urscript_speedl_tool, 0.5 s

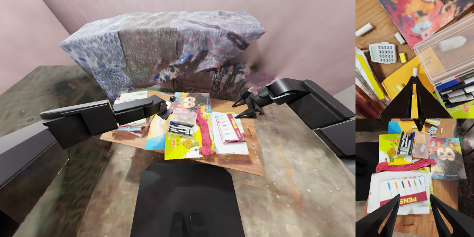R 267 405 276, -58 81 4, 8 0 100, 63. L -92 537 336, 11 98 14, 77 0 -64, 7. Base. Camera 572, -3 86 51, 100 4 0

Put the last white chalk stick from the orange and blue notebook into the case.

speedl(in_tool([-0.001, -0.004, 0.004, 0.02, 0.01, 0.00]), a=5) # right
rq_move(95) # right
speedl(in_tool([0.002, 0.081, -0.060, -0.18, 0.03, 0.69]), a=5) # left
rq_move(255) # left
set_base([0.000, 0.000, 0.000])
